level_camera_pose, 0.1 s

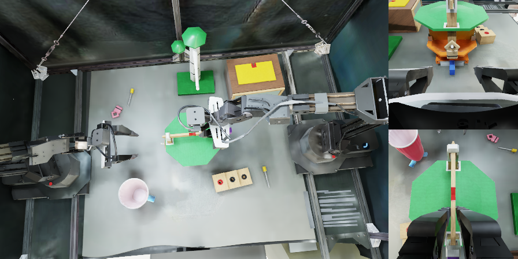R 10 819 232, -52 85 -5, -9 1 100, 7. L -212 885 210, 91 41 7, 7 0 -100, 62. Camera 1019, -1 96 28, 100 1 0
R503705308448585495491501600007 L447721302591541507507500400062

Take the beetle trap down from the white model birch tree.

R502706308446584495491500600000
